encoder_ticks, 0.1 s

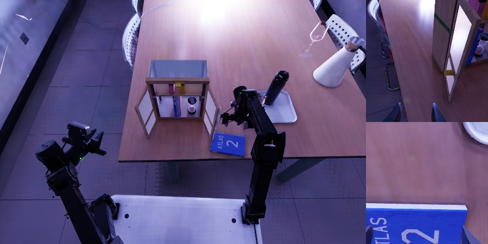R joints 4 118 102 -72 0 14, 399 -271 75, 0 0 -100, -16 -99 0, 79. L joints 37 40 56 -45 50 26, 239 309 294, 90 -28 -34, -31 -95 -2, 27. Camera -100 -38 962, 51 3 -86, 3 -100 -2
2099,3387,3204,1229,2046,2204,79,2467,2502,2680,1533,2620,2342,27

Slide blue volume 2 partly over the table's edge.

2099,3392,3172,1267,2046,2204,80,2467,2505,2681,1529,2624,2341,28
